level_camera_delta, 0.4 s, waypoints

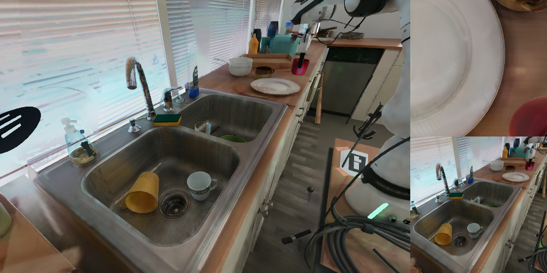R 529 271 1060, 1 100 2, 50 -2 86, 6. Camera 381, -2 58 82, 100 4 0

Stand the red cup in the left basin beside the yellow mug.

R388499381500466500494
